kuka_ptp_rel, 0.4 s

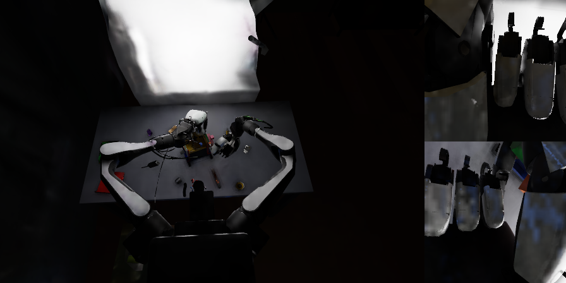R joints -23 -77 90 21 -62 13, 377 -74 82, -9 96 -25, -6 25 97, 15, tips 40 94 69, 41 52 75, 24 76 9, 40 74 -4, 55 73 -17. L joints 15 -81 62 -92 -36 137, 484 -32 136, -9 -71 -69, 97 -23 11, 0, tips 34 -82 67, 32 -56 70, 19 -71 12, 33 -72 -1, 47 -71 -13. Camera -169 -33 1194, 48 -3 -88, -4 -100 1

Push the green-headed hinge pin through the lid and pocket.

R: PTP_REL {A1 0.60, A2 -1.86, A3 2.97, A4 0.29, A5 -0.94, A6 -0.91}
R: GRIP(0.0)
L: PTP_REL {A1 -0.20, A2 -0.12, A3 0.09, A4 -0.74, A5 -0.25, A6 0.90}
